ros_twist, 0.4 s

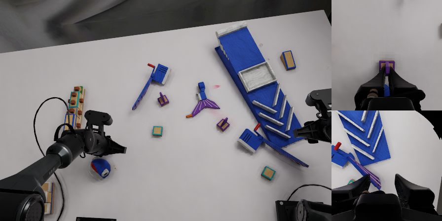R 203 -356 140, 16 -3 -99, -1 -100 3, 48. L 264 248 42, 23 -8 -97, -31 -95 0, 5. Camera -4 -1 843, 42 6 -91, -8 -99 -10

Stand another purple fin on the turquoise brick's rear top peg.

right_twist: {linear: {x: 0.000, y: 0.000, z: 0.000}, angular: {x: 0.00, y: 0.00, z: 0.00}}
right_gripper: {position: 0.048}
left_twist: {linear: {x: 0.088, y: 0.020, z: 0.052}, angular: {x: -0.01, y: -0.02, z: 0.08}}
left_gripper: {position: 0.000}
